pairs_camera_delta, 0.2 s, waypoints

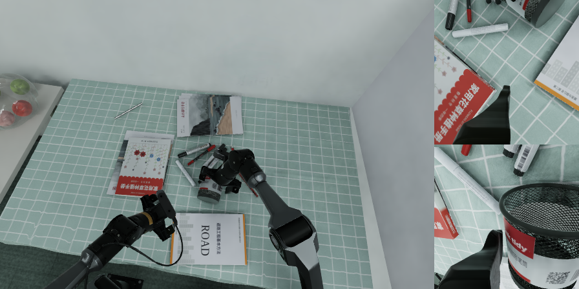R -12 149 948, -39 48 79, 90 39 22, 99. L -163 221 839, 29 5 95, 52 83 -20, 81. Camera 962, 2 -47 -88

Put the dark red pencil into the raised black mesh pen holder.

R: position x=-10 y=+4 z=+11 rotation rx=+0.0 ry=-1.4 rz=-0.4 grip=+1 | L: position x=+0 y=+0 z=+0 rotation rx=+0.4 ry=+0.1 rz=-0.1 grip=-1
